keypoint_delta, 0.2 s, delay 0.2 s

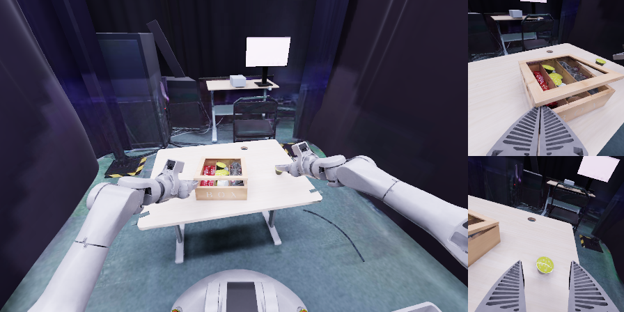R 251 520 737, -17 52 84, 92 -22 33, 89. L -159 531 605, 29 57 77, 94 -1 -35, 0. Base. Camera 632, 0 54 84, 100 -1 0

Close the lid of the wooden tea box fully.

R500500500496501498504499501 L501515488501500500501500500 B500500500
